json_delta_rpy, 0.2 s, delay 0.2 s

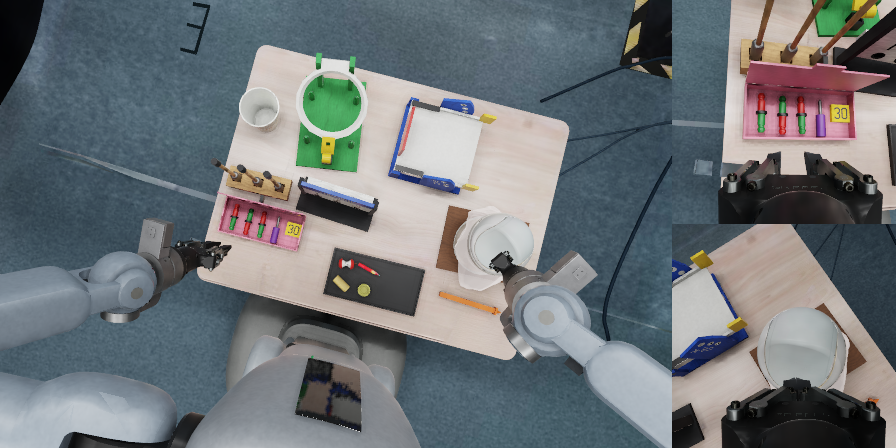R 330 -279 225, 27 -3 -96, -50 -86 -11, 0. L 209 271 127, 26 -25 -93, 0 -97 26, 26. Camera 273 36 1138, 4 1 -100, 26 -97 0

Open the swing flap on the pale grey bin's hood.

{"right": {"position": {"x": 0.6, "y": 0.1, "z": -5.1}, "rotation": {"roll": -1.9, "pitch": 0.6, "yaw": -3.4}}}
